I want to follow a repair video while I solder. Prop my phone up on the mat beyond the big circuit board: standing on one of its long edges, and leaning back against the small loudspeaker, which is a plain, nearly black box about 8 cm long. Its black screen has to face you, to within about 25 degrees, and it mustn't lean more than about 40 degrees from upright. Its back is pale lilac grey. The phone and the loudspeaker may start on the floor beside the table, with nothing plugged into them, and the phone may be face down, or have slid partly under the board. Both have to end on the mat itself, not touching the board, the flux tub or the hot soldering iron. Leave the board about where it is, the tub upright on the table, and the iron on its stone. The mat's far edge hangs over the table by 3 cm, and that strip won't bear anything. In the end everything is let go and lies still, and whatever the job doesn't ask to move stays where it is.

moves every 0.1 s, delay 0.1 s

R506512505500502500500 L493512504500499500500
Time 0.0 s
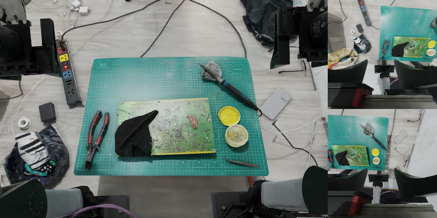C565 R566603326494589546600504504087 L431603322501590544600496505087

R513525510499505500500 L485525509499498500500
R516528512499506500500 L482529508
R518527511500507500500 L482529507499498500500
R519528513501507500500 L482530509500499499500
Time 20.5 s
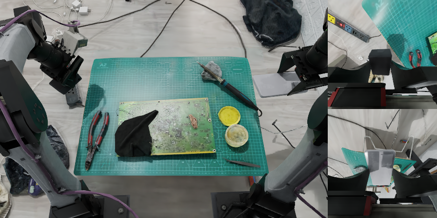C565 R585649340501600500517500401072 L421663355519596519577497437058

R459497492501510505490 L540492500501513497490
R460497492501510505490 L540492499501513497490
R459498490500511506490 L542492500501514497490
R453499488499511506490 L546493501501516498490
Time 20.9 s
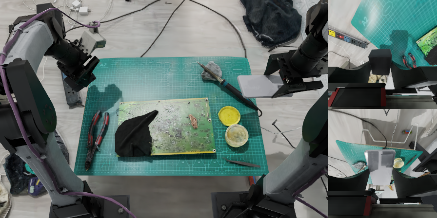C565 R574648338499600500509500400072 L433663356522596516568497426058

R464499491500509506490 L537492501501513497490
R472499492500508505490 L537493502502513497490
R478500492500507505490 L539493505502514497490
R477501492499506505490 L544493507502516497490
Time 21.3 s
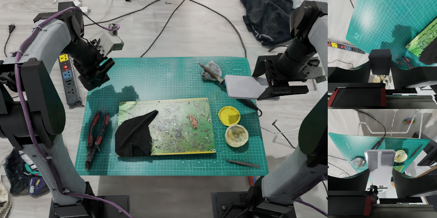C565 R566647336497600500502500400072 L444663357524596512556497418058

R481501493500505504490 L537494506501513497490
R486501494500503504490 L537499505500513497490
R489501494500502503490 L540504503498513498490
R491501495500501503490 L545504505498515498490
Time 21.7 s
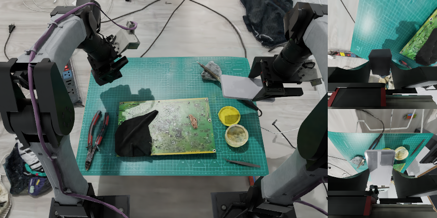C565 R563647336497600500499499400072 L456661359526596511544498410058

R491501495500501503490 L537503503499512498490
R491501494500501503490 L536502503499513497490
R492501496500500503490 L538502504499514497490
R495501498 L544503506499516497490
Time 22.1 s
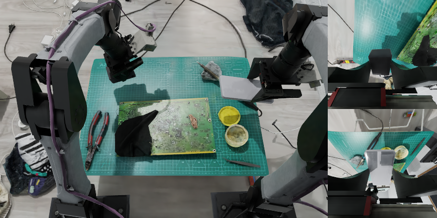C565 R562647334495600499499499400072 L467661361526596507532498405058

R497501499 L538504502499513497490
L539506501498513497490
L540508502498513498490
L542510504499514498490
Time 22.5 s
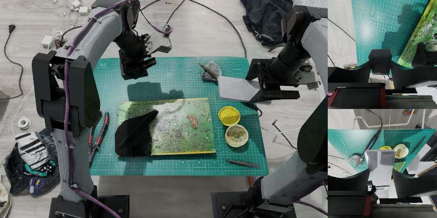C565 R561647334494600499499499400072 L478662363527596503518498402058

L541516500498513498490
L534518499498511498490
L525518499497508498490
L520516499497506498490
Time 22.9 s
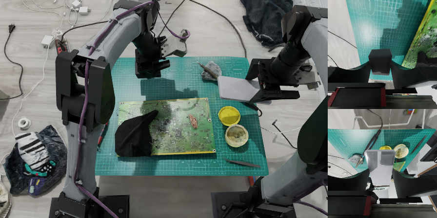C565 R561647334494600499499499400072 L489667365527596500506498400058

L519513498498505497490
L517509497498504497490
L516508498498504497490
L514509498498503497490
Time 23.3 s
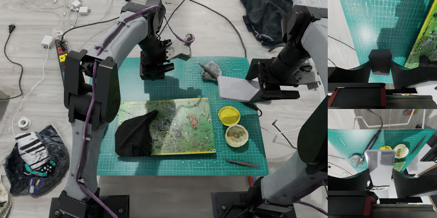C565 R561647334494600499499499400072 L492669365527596499503498400058

L514511498498503497490
L514511497498503497490
L515512497498503497490
L513510496498503497490
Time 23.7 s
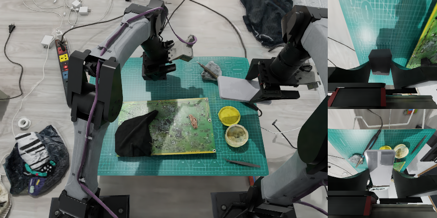C565 R561647334494600499499499400072 L493671365527596499502498400058

L511508496498503498490
L509507495497502498490
L509507495497502498490
L508506496497502498490
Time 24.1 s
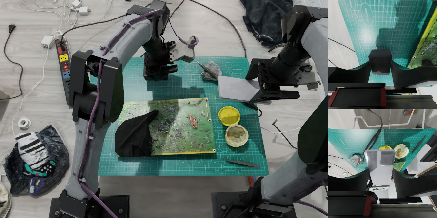C565 R561647334494600499499499400072 L494672365527596499501498400058

L508505496498502497490
L507503496498501498490
L505501497
L503501498
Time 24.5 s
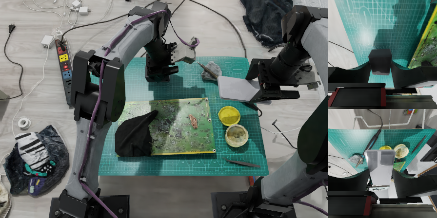C565 R561647334494600499499499400072 L496673365529596497500497400058

hold
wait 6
L499505500
L499509500
L499512499
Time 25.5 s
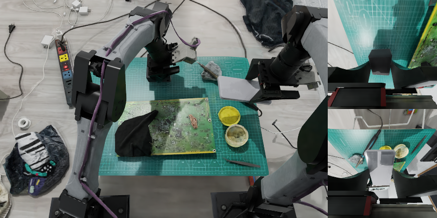C565 R561647334494600499499499400072 L497673365530596497499497400058

L498515498
L497517495
L496518494
L497518494
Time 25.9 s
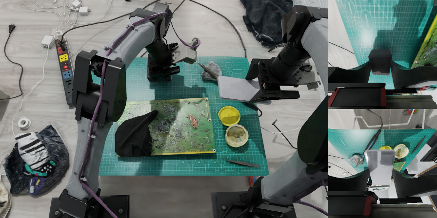C565 R561647334494600499499499400072 L497675366530595498499498400058

L497517494
L497514494
L497511494
L497509495
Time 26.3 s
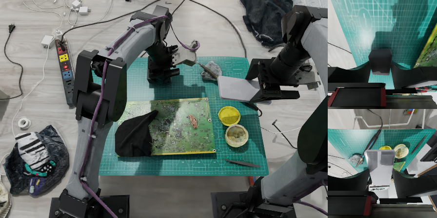C565 R561647334494600499499499400072 L497677366530595498499498400058

L497509495
L497509495
L497509495
L497507495
L498505497
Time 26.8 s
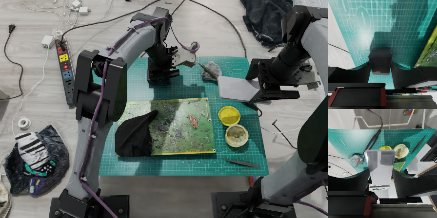C565 R561647334494600499499499400072 L497678365530595497499497400058

L498505497
L497503497
L497503497
L497503497
L498503497
L498503497
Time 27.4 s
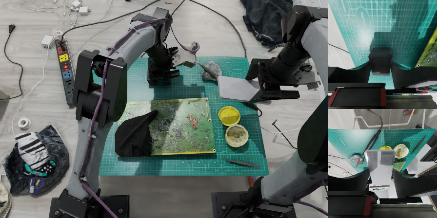C565 R561647334494600499499499400072 L497679365530595498499498400058

L498503497
L498503497
L499503498
L499503498
L499503498
L499503498
L498503498
L498503498
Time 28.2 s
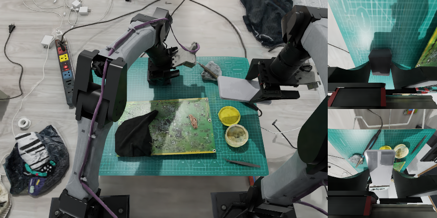C565 R561647334494600499499499400072 L497679365530595498499498400058

L499502498
L499503498
L499503498
L499503499
L499502499499500500530
L499502499499500500530
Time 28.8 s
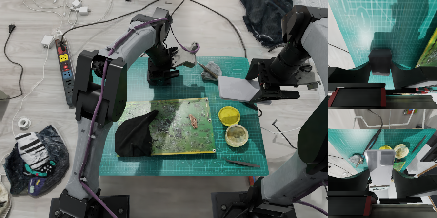C565 R561647334494600499499499400072 L497679365530595498499498400061

L500502499500500500525
L500500500500500500500
hold
hold
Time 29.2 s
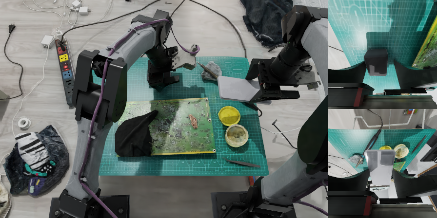C565 R561647334494600499499499400072 L496679363529596495500494400086

L501500502
L499485504503501499500
L497470505505502499500
L497462507506503499500
L494449510513504497500
L493436515520506495500
L494436516521506495500
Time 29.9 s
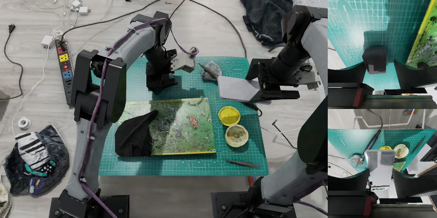C565 R561647334494600499499499400072 L494676358527596491498491400086

L491440513525508494489
L487450505528510494489
L480455496529512495487
L478452495530513495493
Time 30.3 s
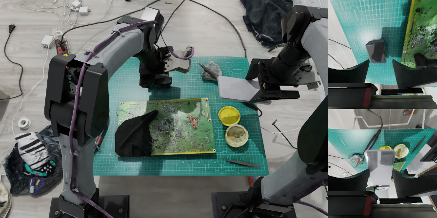C565 R561647334494600499499499400072 L490667355532595508491512401073

L478452496531514495490
L479453496532514495494
L487456495532514496491
L495456494531515496493
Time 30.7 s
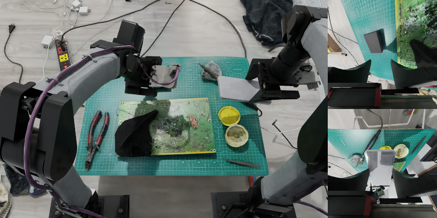C565 R561647334494600499499499400072 L482660350537588529481538409062

L510458494530515495490
L520459494530515495494
L528461493530514495491
L533461491529514495494
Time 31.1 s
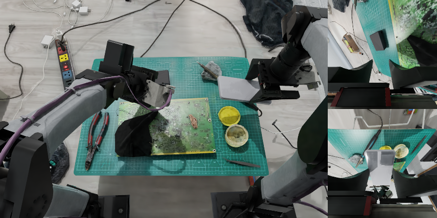C565 R561647334494600499499499400072 L485655345545577546472561426050

R490501511 L531462491528513496494
R480502522 L528462493528511496500
R481502523 L520465497523508497500
R481504530 L518466498522506498500
